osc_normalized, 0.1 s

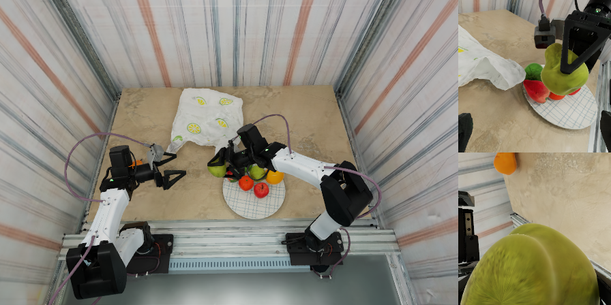R 229 41 161, -6 84 -54, -18 -54 -82, 70. L 230 175 197, 38 -89 -26, -83 -45 33, 94. Camera -169 -7 965, 50 0 -87, -1 -100 -1

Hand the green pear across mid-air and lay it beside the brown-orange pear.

[0.018, 0.028, 0.010, 0.048, -0.009, 0.015, -0.19, 0.005, 0.005, -0.001, 0.000, -0.003, 0.008, -1.00]
